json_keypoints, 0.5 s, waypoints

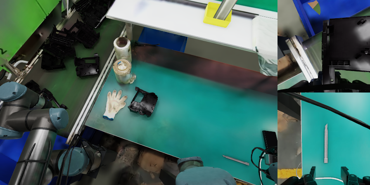R 270 -568 157, -1 -8 -100, 100 0 -1, 54. L 176 519 169, 0 0 -100, 47 88 0, 28. Camera 134 31 915, 37 12 -92, 31 -95 0
{"right": {"points": [270.3, -558.8, 276.9, 232.7, -568.5, 157.5, 306.5, -568.4, 157.1]}, "left": {"points": [175.8, 518.9, 288.5, 187.7, 540.2, 168.6, 164.8, 497.5, 168.5]}}

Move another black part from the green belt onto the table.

{"right": {"points": [270.3, -558.9, 277.1, 232.8, -568.6, 157.7, 306.6, -568.5, 157.3]}, "left": {"points": [267.0, 376.9, 321.1, 274.3, 384.1, 201.1, 260.4, 369.2, 201.1]}}
